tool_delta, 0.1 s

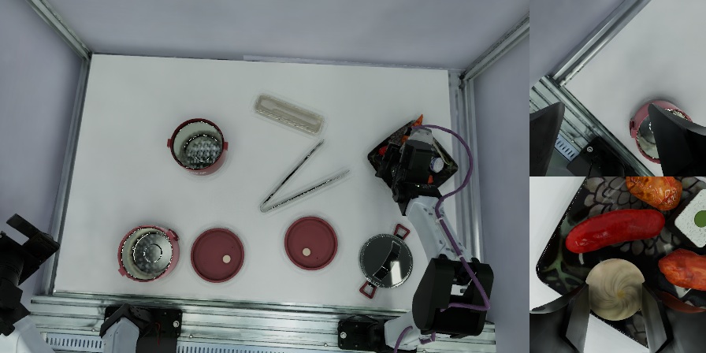R 361 974 232, 20 79 57, 95 -2 -30, 50. L -489 753 2, -43 77 47, 73 0 68, 89. Camera 1009, 0 98 21, 100 0 0

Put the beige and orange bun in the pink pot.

R529473443506506494459 L500500500500500500501
